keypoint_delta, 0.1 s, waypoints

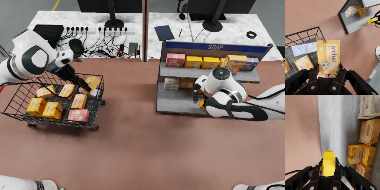R 386 869 500, 14 98 17, 7 -18 98, 36. L -294 697 482, 43 90 -6, 76 -40 -51, 58. Camera 1011, 0 84 54, 100 0 0

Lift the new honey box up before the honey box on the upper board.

R503492494505493532500506463 L500500500469516521531484480
